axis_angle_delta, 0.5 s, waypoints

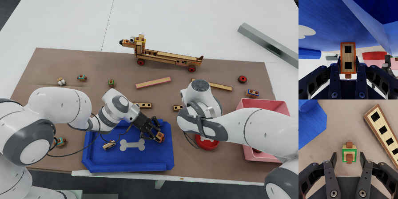R 441 -188 31, 1 0 -100, 87 -48 1, 57. L 336 -51 45, -40 -78 -49, 89 -46 1, 32. Camera 0 -1 975, 51 1 -86, 6 -100 2

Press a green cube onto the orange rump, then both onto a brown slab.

right position: 0.5 0.2 -0.9; rotation: 0.01 0.67 -0.74 0.8; gripper: 4.7
left position: -0.3 0.1 -0.2; rotation: 0.87 0.31 -0.40 0.7; gripper: 0.0
